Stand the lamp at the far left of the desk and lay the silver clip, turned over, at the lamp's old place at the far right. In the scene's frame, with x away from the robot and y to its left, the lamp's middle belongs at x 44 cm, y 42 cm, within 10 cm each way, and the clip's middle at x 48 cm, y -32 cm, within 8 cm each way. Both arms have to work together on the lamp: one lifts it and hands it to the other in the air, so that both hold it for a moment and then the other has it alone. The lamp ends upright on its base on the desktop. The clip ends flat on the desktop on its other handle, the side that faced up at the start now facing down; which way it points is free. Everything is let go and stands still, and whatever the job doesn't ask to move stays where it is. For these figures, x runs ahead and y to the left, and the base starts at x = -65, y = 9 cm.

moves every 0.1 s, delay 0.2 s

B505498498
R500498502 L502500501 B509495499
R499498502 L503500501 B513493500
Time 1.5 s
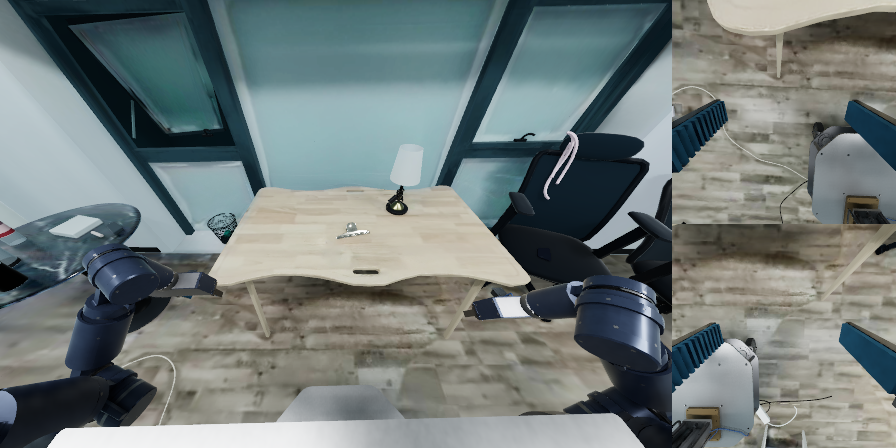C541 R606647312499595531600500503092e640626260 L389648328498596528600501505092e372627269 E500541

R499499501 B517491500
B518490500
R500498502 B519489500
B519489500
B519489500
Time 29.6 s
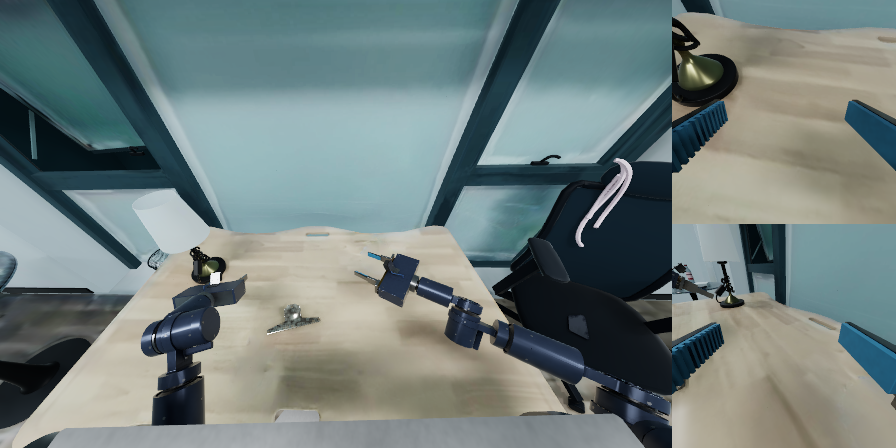C541 R517632352418514555556501583091e634620262 L403645344489562577599499516092e438627228 E500541

L550500474482497498500
L551499474482497498500
L552497474482497497500e500495539
L550496474483498497500e497494541
L546498476484498497500
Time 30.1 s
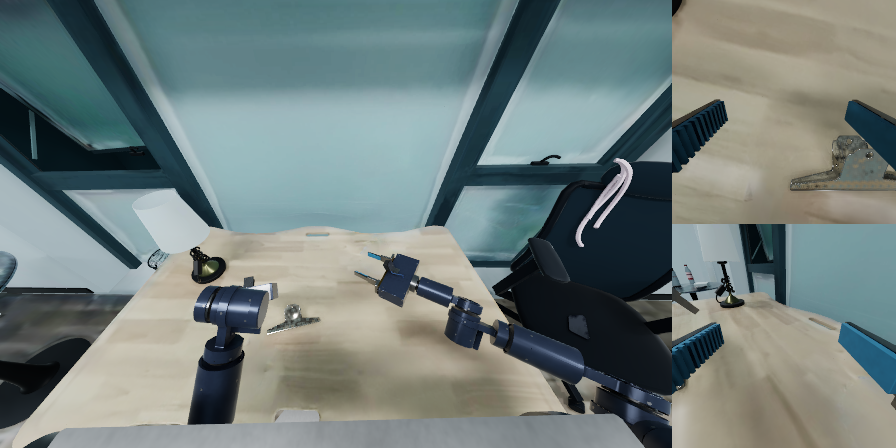C541 R517632352418514555556501583091e634620262 L432647330489587549597499523092e440625241 E500541

L542500480486498497500
L530507488490499498500e497495520
L518513495494500499500
L507512499
L501510501e486507506
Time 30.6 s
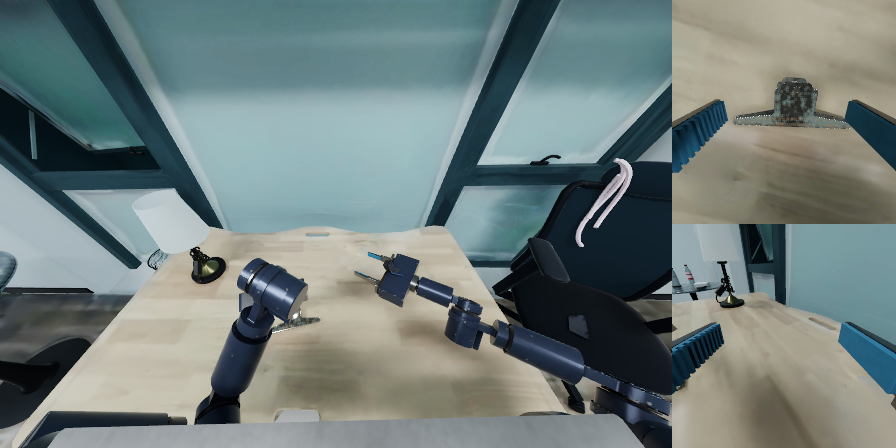C541 R517632352418514555556501583091e634620262 L454649320493597525596500527092e440622256 E500541

L499506501e486506508
L499502501
hold
hold
hold
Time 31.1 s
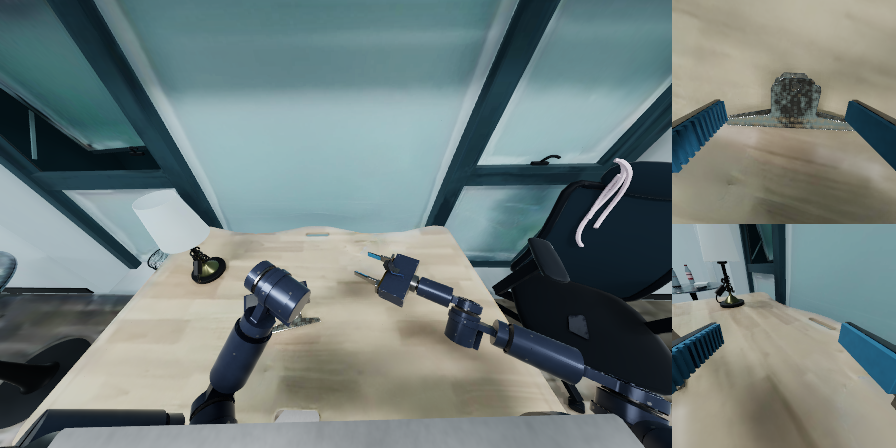C541 R517632352418514555556501583091e634620262 L454652320493597524596500527092e436623257 E500541

L501503501500501500491
L502507501500501500491
L504513503500502500500
L506518504500503500500e482507507
L505520504500503500500e479508509
L502519505500503501500
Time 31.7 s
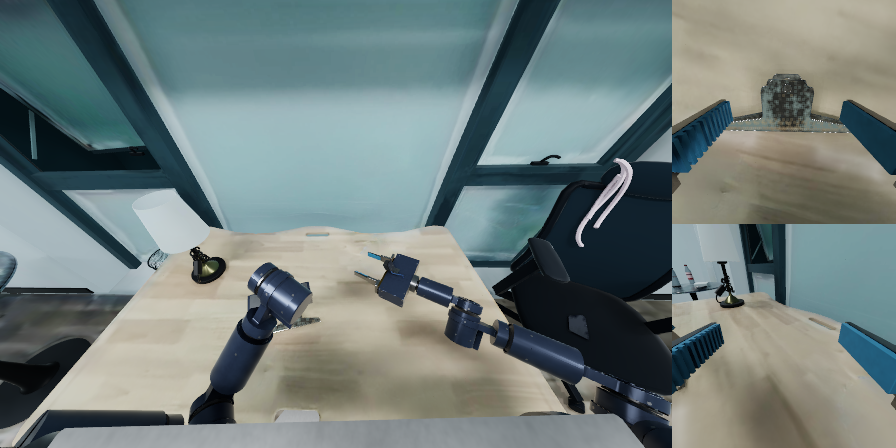C541 R517632352418514555556501583091e634620262 L456657322495597524597499525084e435624257 E500541

L501517504
L500514503
L500510502e486504507
L500506501e486503510
L499503501500501500460
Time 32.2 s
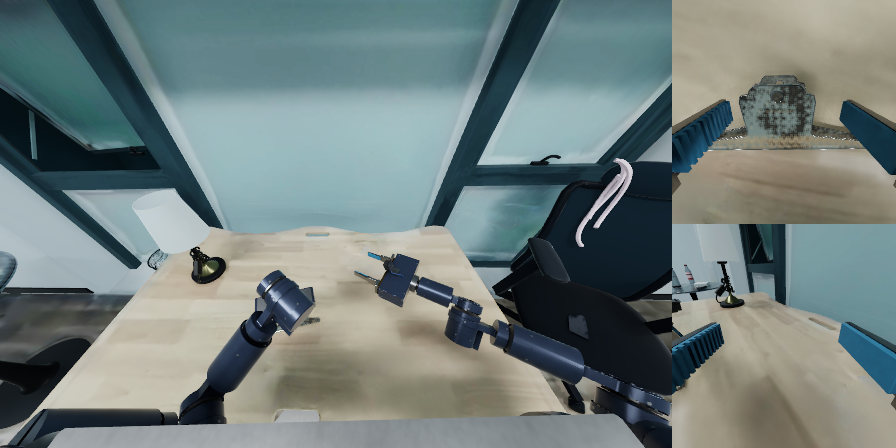C541 R517632352418514555556501583091e634620262 L457664323495597524597499523084e428627258 E500541

L500501501500500500460
L500500500500500500460
L500500500500500500460
L500501500500500500460
L500501500500500500460
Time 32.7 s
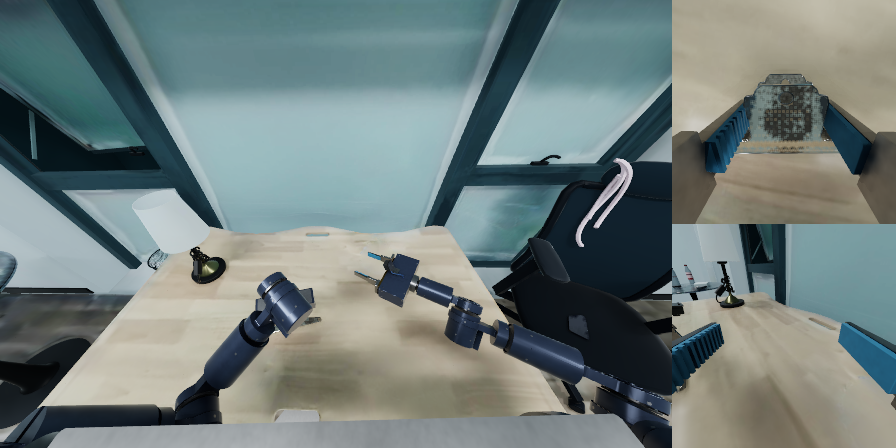C541 R517632352418514555556501583091e634620262 L457665324495597524598500522053e425628260 E500541

L500496500
L500491500
L500483500
L500477500
L501481501e500494514
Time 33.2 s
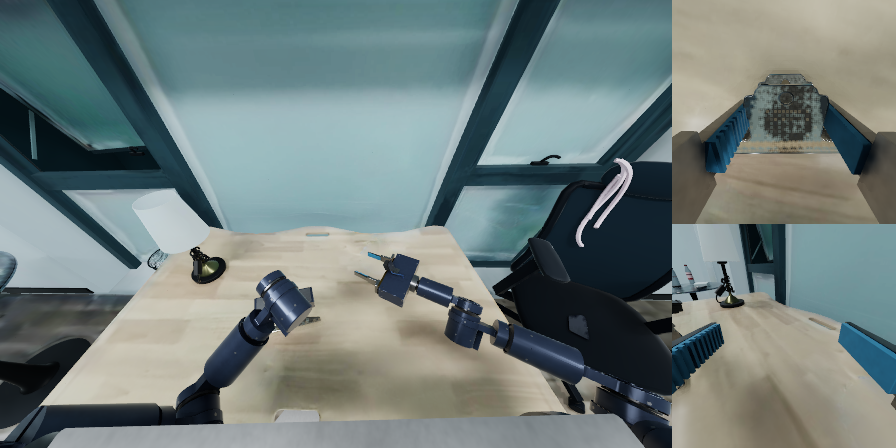C541 R517632352418514555556501583091e634620262 L456663324494597524597500522053e426627261 E500541

L500487501e496495513
L499494501
hold
hold
hold
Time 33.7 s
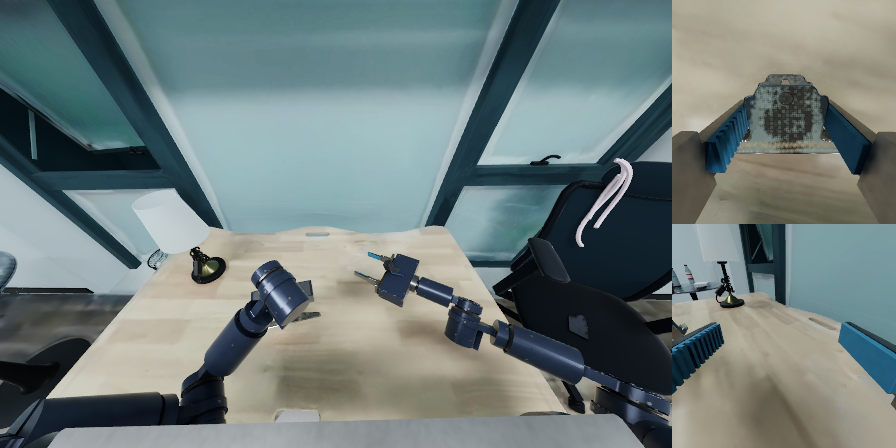C541 R517632352418514555556501583091e634620262 L457655324495597524598500522053e427624266 E500541

R500500498497499501500 L504498500500501497490
R500500496495499502500 L508494501501502493490
R501500492489497505500 L516488502502504485490
R501501488484496508500 L523483502502505479490
R502500486480495509500 L528479502502506475490e485507499
R501500482477494510500 L531477503503507472490e480509498
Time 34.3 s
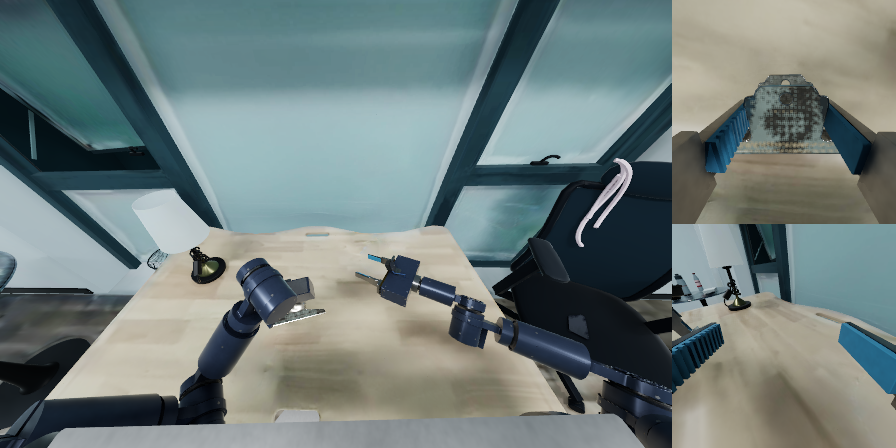C541 R518632349415516551553514584091e637616265 L462651325511596527597484517053e426625264 E500541

R503498483477494511500 L530477503504508472490
R502498483477494511500 L529478501503508472490
R502497483477494511500 L528480501502507472490
R502498482477493511500 L527481501503507471490e481512482
R503496483478493511500 L526482500503507471490e477512481
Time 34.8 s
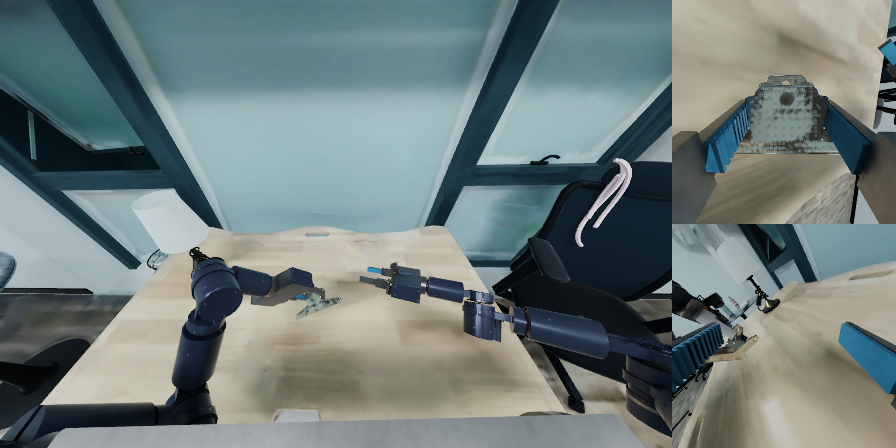C541 R518631338406516531534563570091e646602274 L480638326565571526574432500053e419630258 E500541

R503496484478494511500 L523485499503507472490
R503495483477494511500 L522486499502507471490
R503494483476494511500 L520487499502507471490
R502495486480495510500 L517490499502507474490
R502496488483495509500 L514492499501506476490
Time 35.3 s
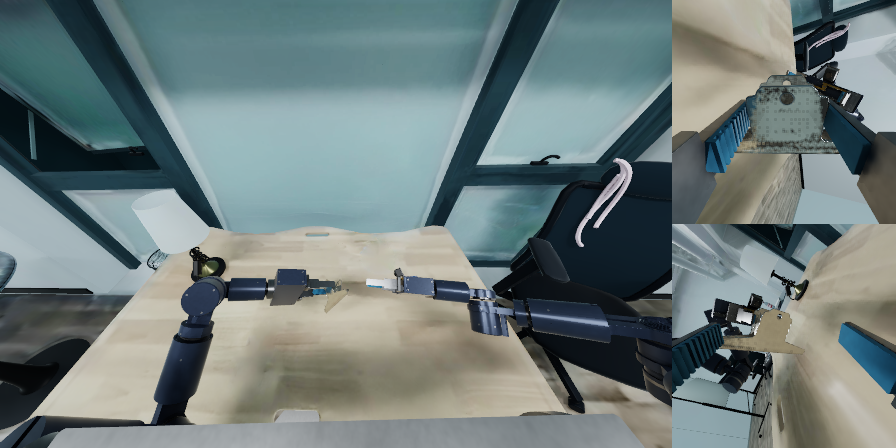C541 R522630329402507517514591540091e650596277 L495630326594530518532406487053e414635250 E500541

R501497492488497506500 L509494500501504484490
R501498495493498503500 L505496500500502490490
R501499498497499502500 L503498500500501495490
Le494501501
Le494501501
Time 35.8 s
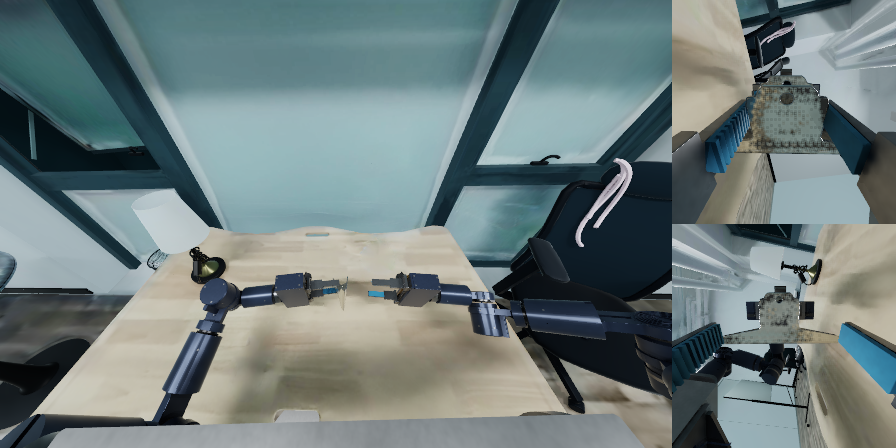C541 R524628324401499510501598517091e649595278 L500628325600499510500401484053e413635249 E500541

hold
hold
hold
R495500500500500499487
R490499501500500499487
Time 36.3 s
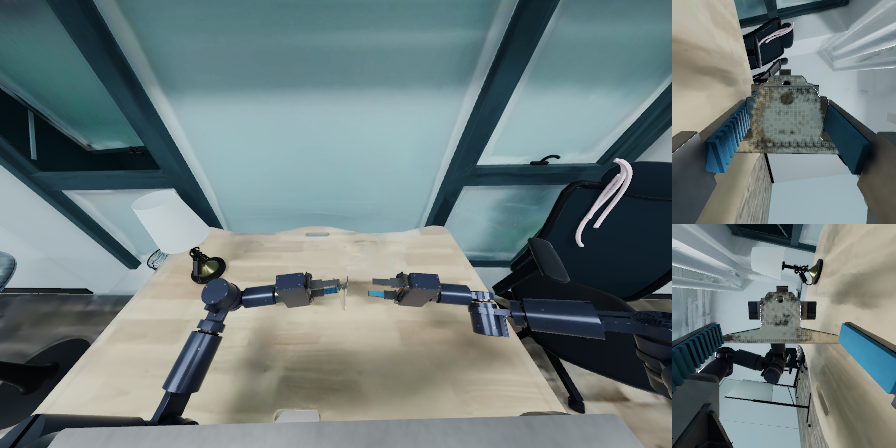C541 R524628324401499510501598517091e648595279 L500628326599498510500401483053e412635250 E500541

R479497502
R470496502
R468497502
R469499502
R475499502
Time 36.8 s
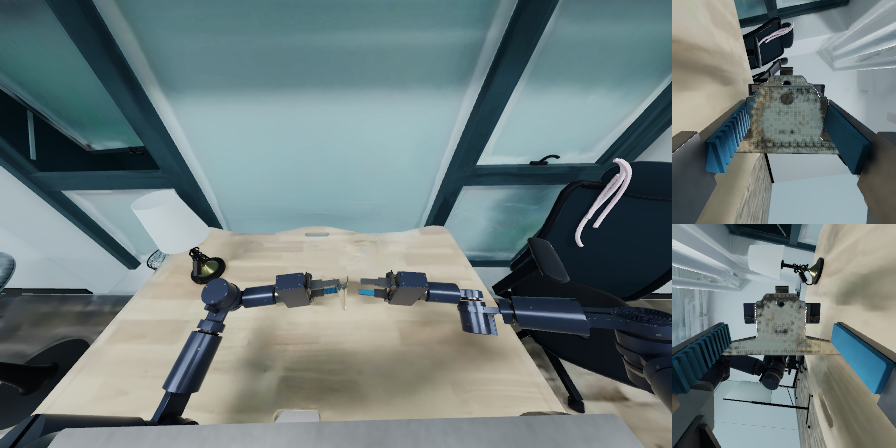C541 R512627325400500510501598517079e643597282 L500628326599498510500401483053e412635250 E500541

R481499501
R488500501e492508500
R493500501e495507498
R497501500499500500460
R499500500499500500460
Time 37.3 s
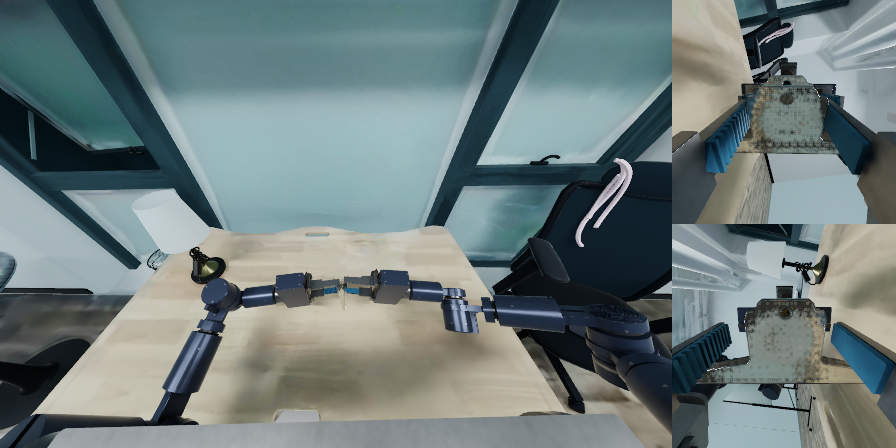C541 R503626326400499510501598517079e637601285 L500628326599498510500401483053e412635250 E500541

R500500500500500500460
R500500500500500500460
R500501500500500500460
R500501500500500500460
hold
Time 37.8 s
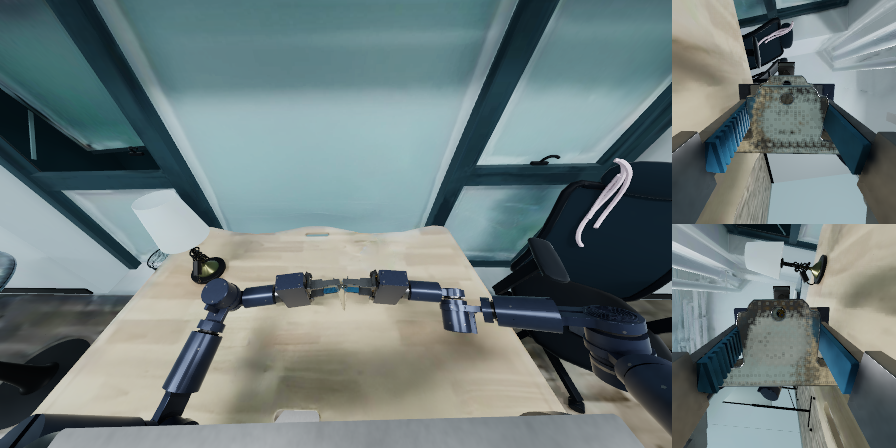C541 R503627326401500510502599516054e636601284 L500627326599498510499401483053e412635250 E500541

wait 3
L499500500500500500519
L500500500500500500519
L500501500500500500513
hold
hold
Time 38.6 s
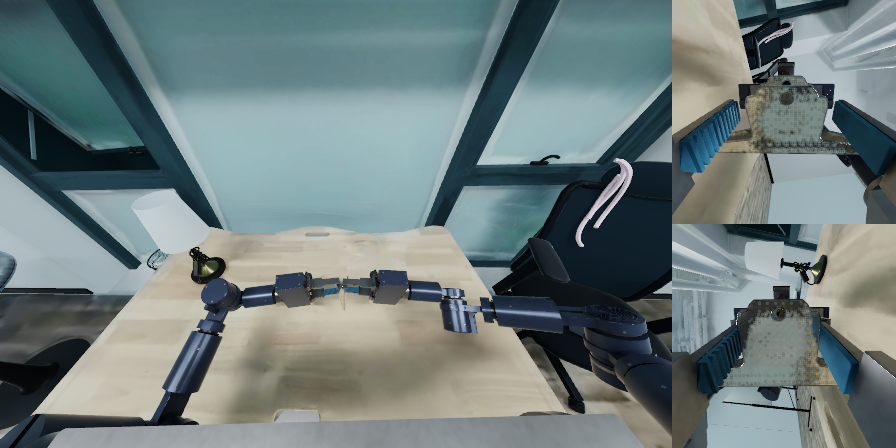C541 R503627326401500510502599516054e637601285 L500627326599498510499401483072e412635250 E500541

hold
R504500500 L495500499
R508501501501500499490 L490500499
R514505508503500493490 L478501498
R519507514504500487490 L468502497
R521511524507501480490 L465502496
R521514531510501476490 L466501496
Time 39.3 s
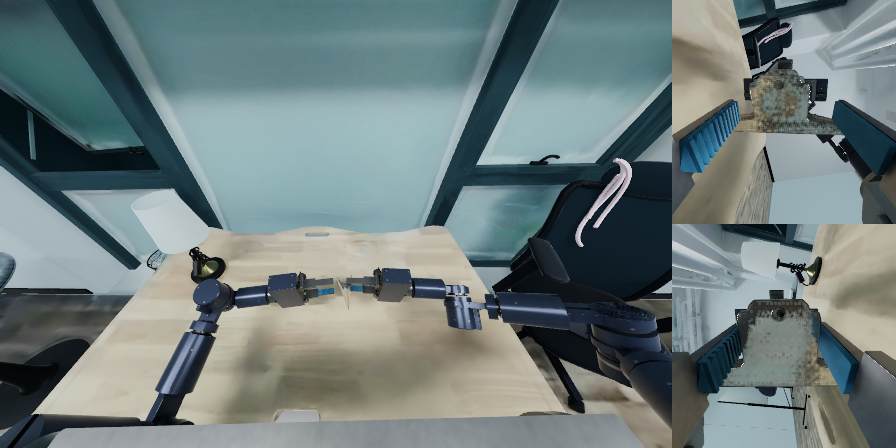C541 R508628329401509510511598519054e639595287 L492627325599498510499402483072e408636249 E500541

R522514536511500474490 L476501497
R522516537511500473490 L485501498
R523518538513499472490 L493501499
R526522541513499469490 L498501500
R533527549514500465490
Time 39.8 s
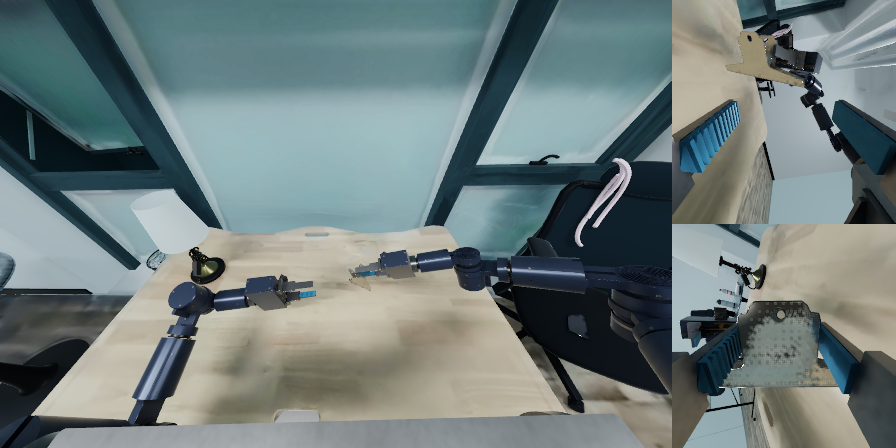C541 R518636344413548514549580533054e639580294 L481627324599498510499402483072e401637247 E500541

R539531555515502462490e468507515
R541530556515503462490e463508516
R541528557515502463490e457507517
R532524547512501469490
R524520536509500475490
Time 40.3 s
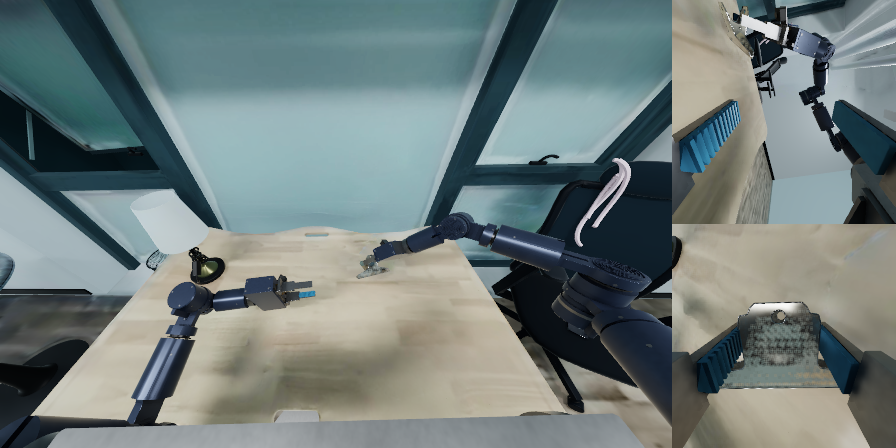C541 R535648367452583529583532546053e627581300 L481627324599498510499402483072e401637247 E500541

R516521529507500482490
R508524523505500487490
R502523514503500493490e477515499
R497521508e483520495
R498519503
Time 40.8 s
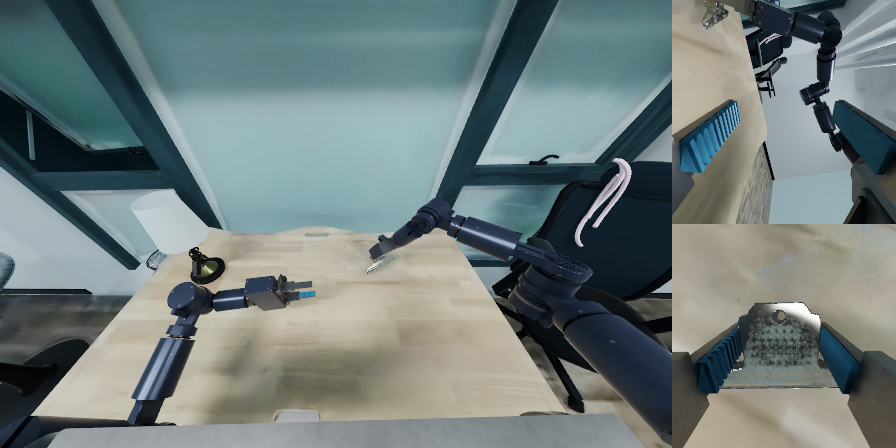C541 R542659382479589540588500548053e610583304 L481627324599498510499402483072e401637247 E500541

R498513501
R499508501
R499505500
R499502500e497508497
Re497508497
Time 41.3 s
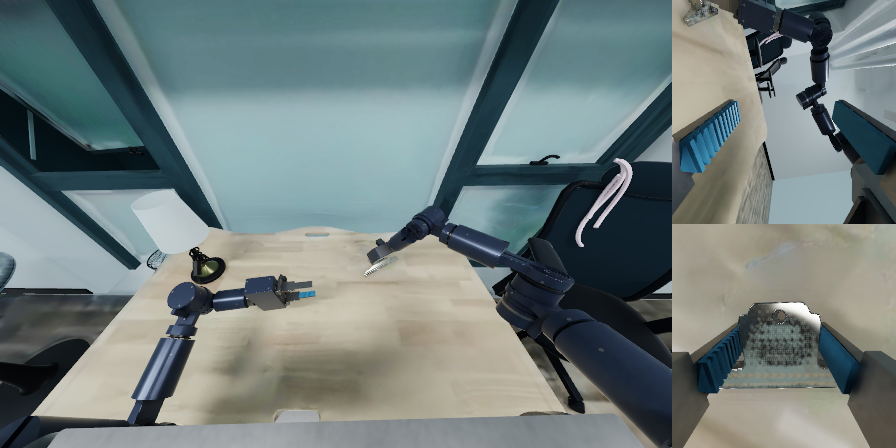C541 R542666382479590539588500547053e606588303 L481627324599498510499402483072e401637247 E500541

hold
hold
hold
R501500500500500500521
R501500500500500500521
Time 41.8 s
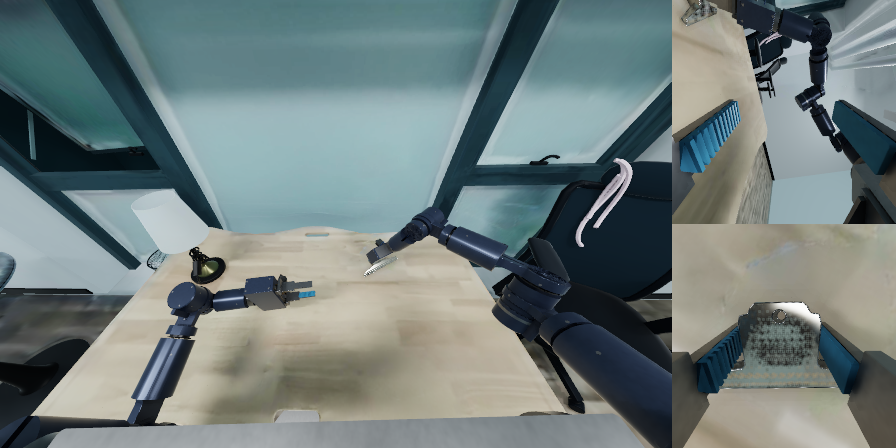C541 R542666382479589540588500547053e606590302 L481627324599498510499402483072e401637247 E500541

R500500500500500500514
hold
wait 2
R502495498
R503489495
R506476490
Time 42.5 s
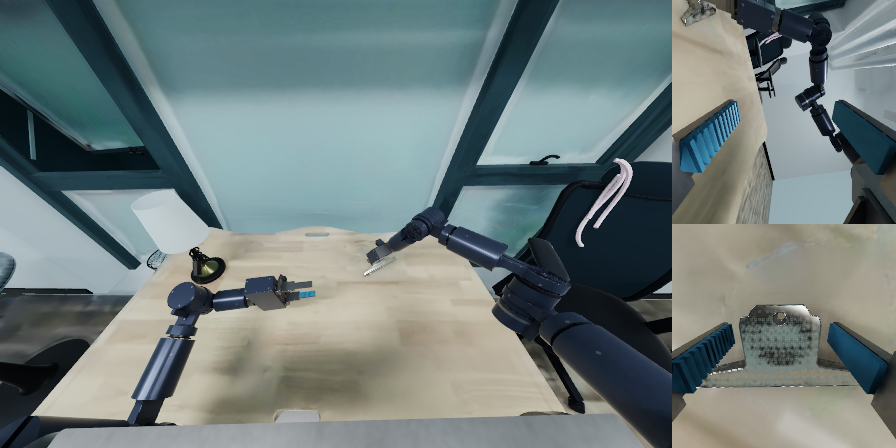C541 R541666382479589539588500548074e606590302 L481627324599498510499402483072e401637247 E500541

R509465485
R511461484e520498497
R511461484e516501497
R508473488
R505484493
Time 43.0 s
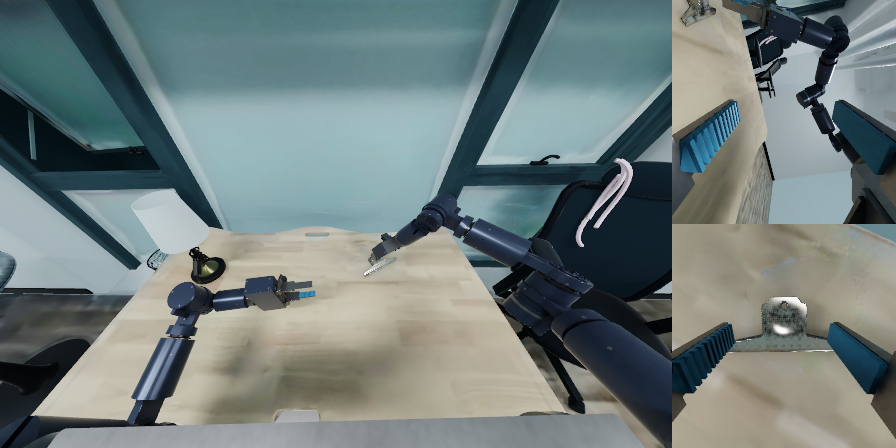C541 R545648374478590539588500548074e615587302 L481627324599498510499402483072e401637247 E500541

R502493497
R501498500e498506498
Re497507498
hold
hold
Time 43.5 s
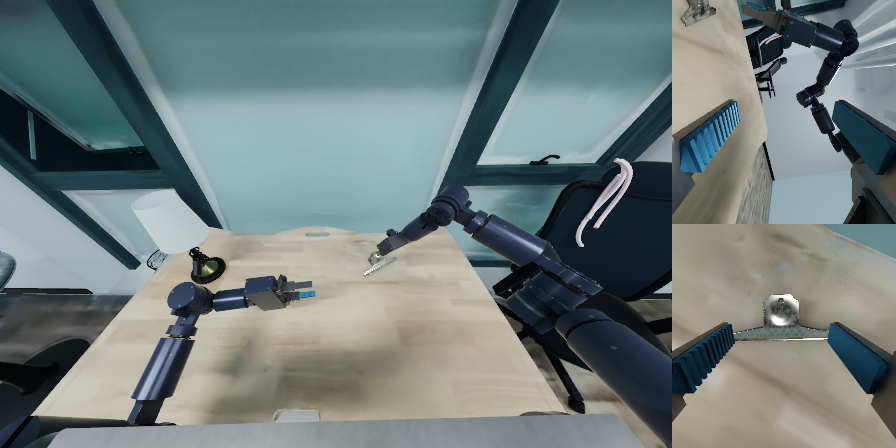C541 R547643373479589540588500547074e617587301 L481627324599498510499402483072e401637247 E500541

hold
hold
hold
hold
hold
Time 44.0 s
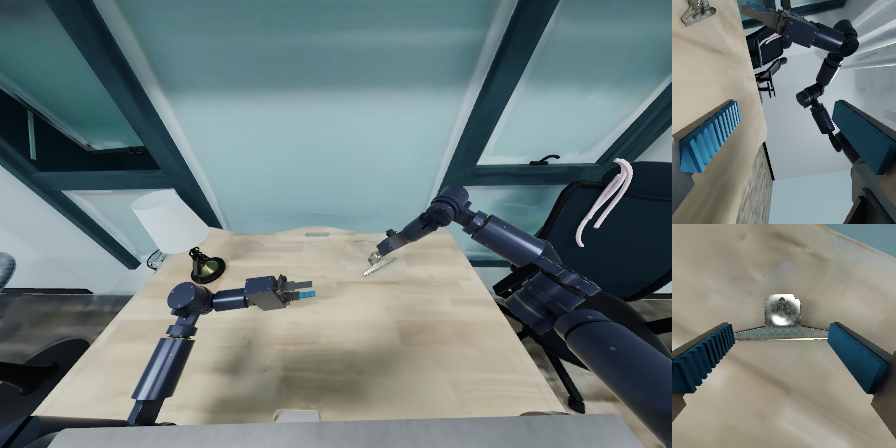C541 R547643373479589539588500547074e617588301 L481627324599498510499402483072e401637247 E500541

hold
hold
hold
hold
hold
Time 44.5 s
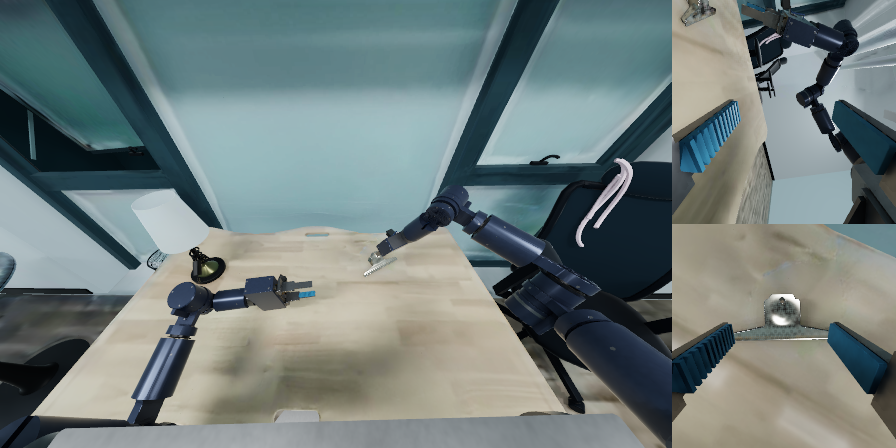C541 R547643373479589539588500547074e617588301 L481627324599498510499402483072e401637247 E500541

hold
hold
hold
hold
hold
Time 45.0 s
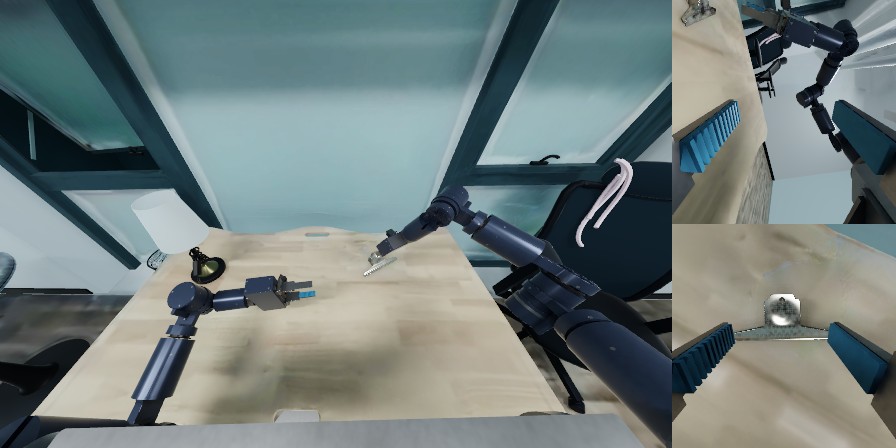C541 R546646375478589539588500548074e617590304 L480629325599498511499402483072e401639248 E500541

done
